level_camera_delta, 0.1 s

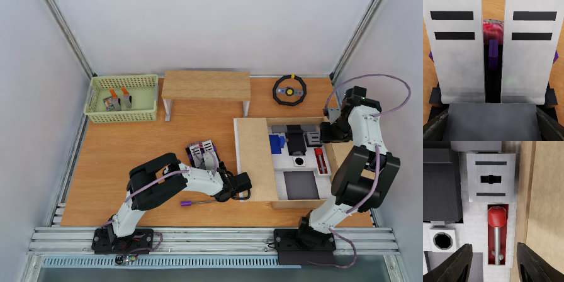R 411 827 484, -1 99 16, 100 1 2, 39. L -17 936 430, -27 57 78, 93 -5 36, 60. Camera 961, 0 86 50, 100 0 0

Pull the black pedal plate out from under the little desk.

R500500500500500500501 L484500496503498507485
